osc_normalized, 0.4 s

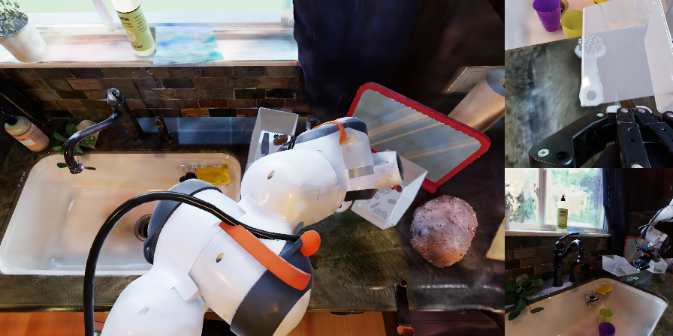R 537 -207 40, 7 73 -68, 99 -11 -2, 0. Camera 165 -171 850, 47 7 -88, 13 -99 -1

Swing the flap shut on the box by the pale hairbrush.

[0.082, -0.015, 0.308, -0.004, 0.004, 0.002, 1.00]
